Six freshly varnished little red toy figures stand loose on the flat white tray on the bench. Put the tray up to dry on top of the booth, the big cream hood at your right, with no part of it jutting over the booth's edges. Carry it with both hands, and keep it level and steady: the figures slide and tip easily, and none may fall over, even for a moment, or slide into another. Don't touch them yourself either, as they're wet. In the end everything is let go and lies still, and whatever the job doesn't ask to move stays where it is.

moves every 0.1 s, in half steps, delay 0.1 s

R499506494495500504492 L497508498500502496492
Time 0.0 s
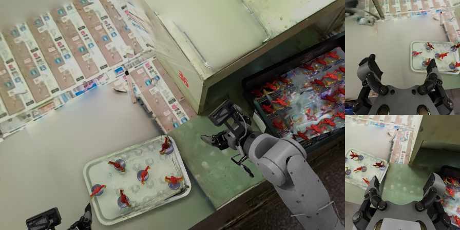C572 R531746327446560559574500567121e609737231 L430739263465560572591502542121e488733154

R499514487491500506492 L495518497500504488492
R497530475482500512475 L487538491501506477474
R495542463475500520479 L481550488502508471478
R497554457468502524461 L476564485502510461462
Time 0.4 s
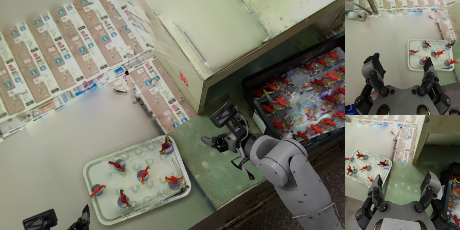C572 R530750322440561552573515567096e608737227 L429745262479563575592487536095e486733155

R494560453463502528472 L478572486501514453473
R491564454459502531460 L478574486502514449460
R490568456456504531473 L481576488503514447473
R487566461455504533468 L490572494503516447468e425482513
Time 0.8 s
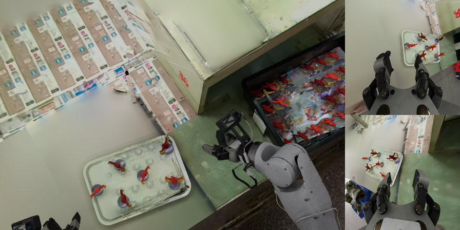C572 R527759314428559538567544559053e606737221 L428758260508563577587457526053e478732158

R483566463455502533480 L494568494502516444481e414474516
R483560470458502532486 L500564496500518448486
R481554478462502530495 L507558500501516451495
R483544486467502526500 L512542508501512458500
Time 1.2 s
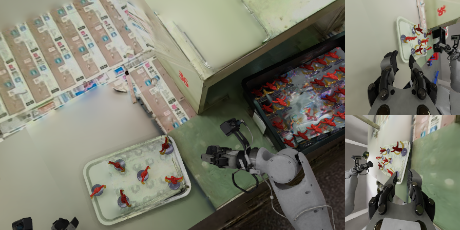C572 R523771306415549521553574541026e602737218 L428771259541551576566427514026e464728163

R483538489470502521500 L510536506502510463500e438464545
R489526495479502515500 L508522505502508475500e444466531
R492518497486500510500 L502520497495506485500
R496506500494500506500 L503508502500504493500
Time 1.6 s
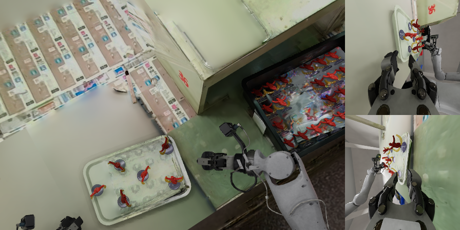C572 R520778304409539513541588525025e599738221 L431778260557539572548413509025e454722172

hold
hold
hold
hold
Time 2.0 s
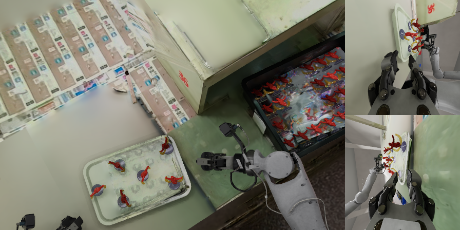C572 R520778304409539513541588524025e598738222 L431778260557538572547412509025e453721174

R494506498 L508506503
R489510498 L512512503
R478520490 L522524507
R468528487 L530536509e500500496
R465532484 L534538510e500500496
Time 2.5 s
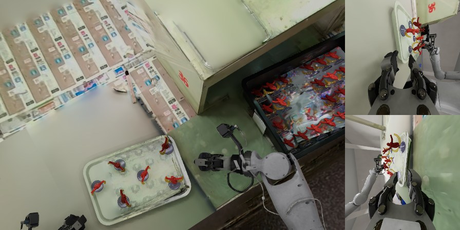C572 R518781304409539514541588524025e597738222 L434781262557537573547412508025e453721175

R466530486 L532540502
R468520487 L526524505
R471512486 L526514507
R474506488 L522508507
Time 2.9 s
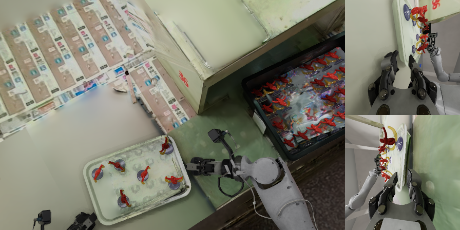C572 R511786301409539514541588524025e594738222 L440787263558538572547412508025e454722175

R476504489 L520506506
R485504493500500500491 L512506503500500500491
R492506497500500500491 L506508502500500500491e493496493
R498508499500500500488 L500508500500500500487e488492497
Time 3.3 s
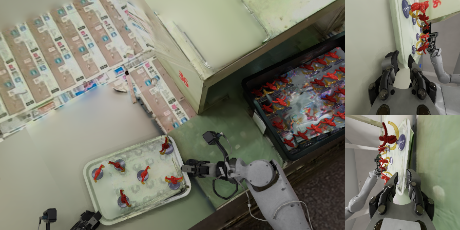C572 R508786300409538514541588524019e592738221 L443788265558537573547412508020e456723174

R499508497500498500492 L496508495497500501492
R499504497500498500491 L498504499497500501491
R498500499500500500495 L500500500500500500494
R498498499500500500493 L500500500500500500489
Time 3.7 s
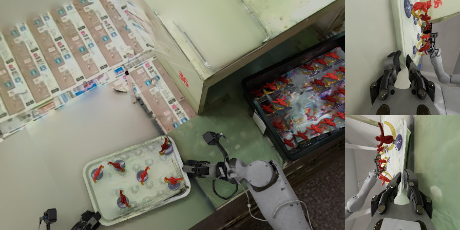C572 R508788300409539514541588523007e592738222 L442789265557538573547412509011e454722174

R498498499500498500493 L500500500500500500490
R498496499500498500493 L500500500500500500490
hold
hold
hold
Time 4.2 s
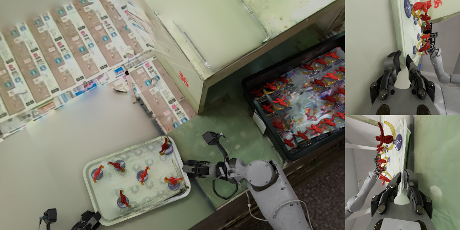C572 R508788300409539513541588523007e592738222 L442789265557538573547412509011e454722174

hold
R498496499 L500498500
R498488499 L500490500
R500482500 L500480500
R499466502 L501464503
R501454503 L501452503
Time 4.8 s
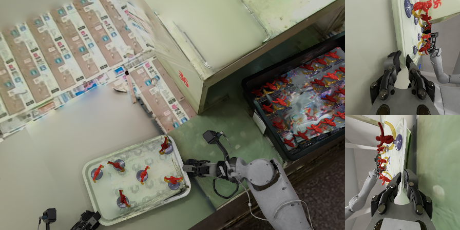C572 R508785300409539513541588523007e593738221 L442786265557538572546412510011e455723171

R502434504 L503432507
R504422505 L504418505e489492447
R506406509 L506402509e483488449
R510398511 L511398512
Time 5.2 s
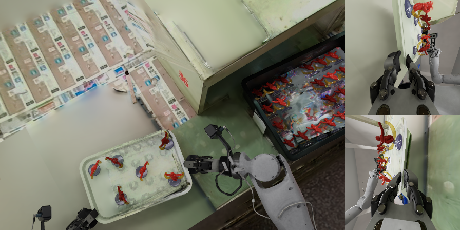C572 R509771301409539513541588523007e593738220 L443773266557538573546412511011e454722163

R514390519 L515390517
R514388523 L518386521
R518384528e527506543 L522382526
R520384532504502500493e537504557 L522382528
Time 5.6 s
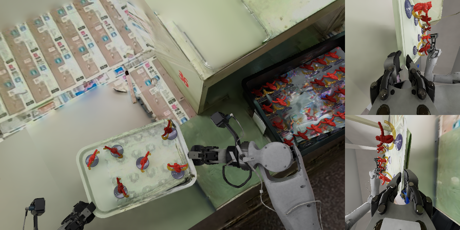C572 R512750304409539513541589522007e593738223 L445752269557539573546412511011e451720157

R523388531 L525384531503504502490e471478505
R523388534 L526382533503504502490e465474513
R527394539e535492587 L530388538505504503490
R531398544e546486594 L535394542505504503490
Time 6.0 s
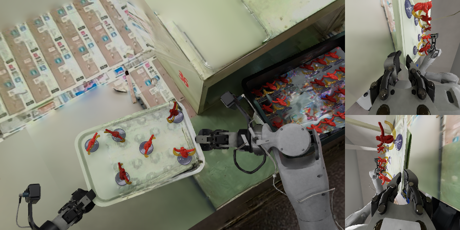C572 R516728310409539513541589522007e598738236 L449730275557539572546412511011e446716159

R539416551 L544410550
R545426560503502499494 L549420557
R552446571e544470576 L556440569
R557460577e556464572 L560452577503504499490
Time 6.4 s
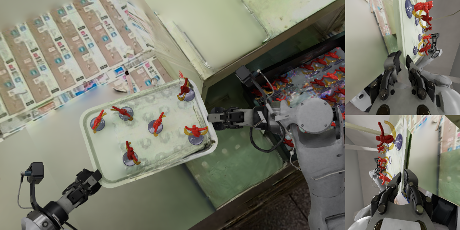C572 R523712320409538513541589523007e605734253 L456714286557539572547412511011e444714169

R568480587502504497494 L572470584501506498490
R571490593 L575478591503506499490
R571496596 L577486595503504499490
R574496595e552450552 L579488596
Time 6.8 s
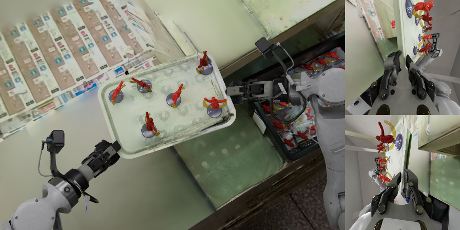C572 R536708336409539515541588524007e613727265 L468711303558540571548413510011e446713185

R574496595499504502494e559444552 L580488594504506498490
R577502595 L581490595503506499490
R574502595499504497494 L580490594
R574498595 L580486594
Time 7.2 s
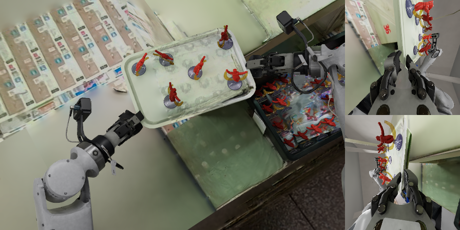C572 R552709357409539516542588523006e621715276 L484711325559539571548413509011e454709204

R569498589498504499494e525430550 L574492588501504498490
R565502584e524426548 L570496583
R559512571 L563504572501506498490
R550516563497504501495 L555508562
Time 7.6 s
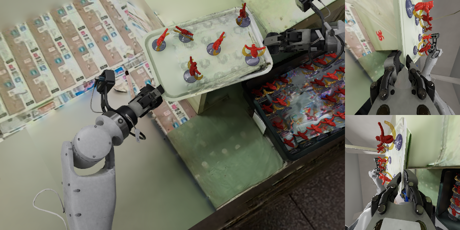C572 R564710373410539516542588523006e623703286 L496712341560539570547412508011e463701218

R535520546 L542514546
R527522536e497460524 L535516534
R516522522e503470514 L523516520
R513522513 L519516512
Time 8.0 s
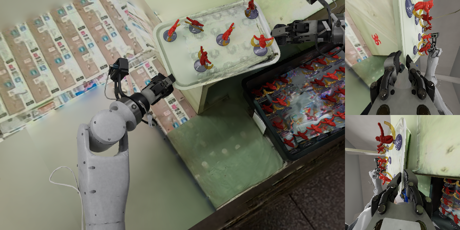C572 R569715380409539517542588522006e621696291 L501717348560539570547412508011e469695224

R506516506 L513510506
R502512504 L509504504
R499508502 L506502502
R497506501 L507502500
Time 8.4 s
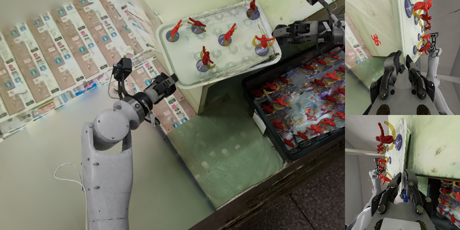C572 R571717381410539517542588522006e621694292 L502719349561538570547412507011e471694226

R497506501e511496498 L506502499
R497504501e511496498 L506502499
R501506498 L508502498
R499504497 L508502498
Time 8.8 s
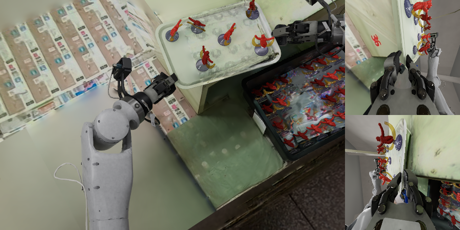C572 R570717382409538518542588521005e622693292 L502718349560538570547412507011e471694226

R499504497 L508502498
L506502499
L506502499
L506502499
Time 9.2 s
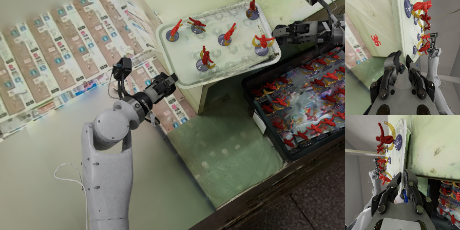C572 R571718381410539518542588521005e622693292 L502718349561538570547412507011e471694226

L507502497
L507502497
L506502499
L506504499
L506502499
R498502499500500500514 L507502497500502500508
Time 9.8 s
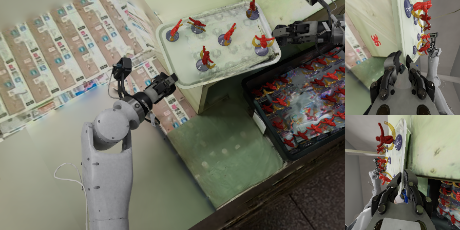C572 R571718381410539518542588521005e622693292 L502718349561538570547412507011e471694226

L507502497
R500498500500500500508 L504500498500500500514
R504496500 L497496498500500500505
R521494501 L482494491
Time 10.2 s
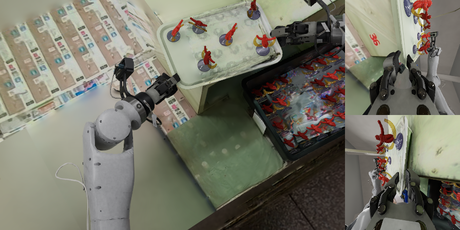C572 R570718381410539517542588521017e622694292 L504719349561538569547412507017e471695226

R537492505e518478502 L466494486
R548494500502510501500e549492479 L460498484
R551500490500516496500 L465498484500496500500
R544514469499520494495 L475500487500494500494
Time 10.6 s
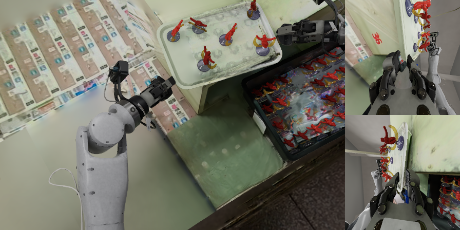C572 R575716381409537521541589520016e628692289 L499718346561538569547412507017e468697223

R534510462500524496495 L483500489502494501494
R531518451500526493494 L488502490502494501494
R528516449499530494500 L488502490
R516518439499536494500 L493504488500494500500
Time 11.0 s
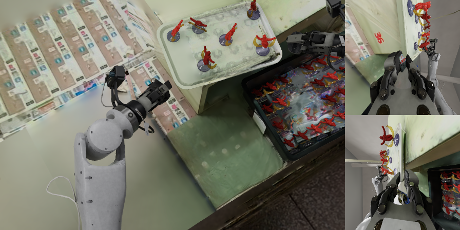C572 R581716375415536537543589513009e645695273 L498718344560538571547412507009e466701220

R510514447499528494500e548514414 L493502493
R507512433499536497500e530548394 L497502491502496501500
R491510430499550497500 L496502488502492501500
R470506421499556502500 L500504486500492500500
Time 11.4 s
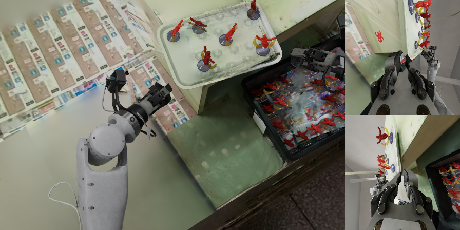C572 R583718366429539559548588499007e653701256 L498718342557538572547412509008e466705217

R448498433501554503500 L503502485500492500500
R436496447503554502500 L501502487500492500500
R436494471502544504493 L505502492502492501493
R442490487501536506493 L507502497502494501493
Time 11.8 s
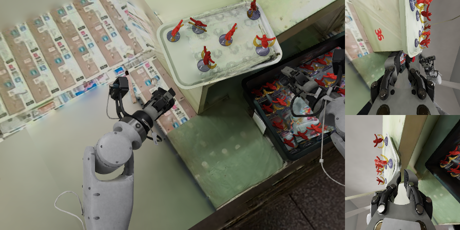C572 R575719355460540582545587479004e646716242 L500719339554538575546412511005e467709213

R463490509502520504500 L508500505
R472490518502504504500 L509500515
R496496528 L510498521500496500500
R502498527e517478530 L509496520
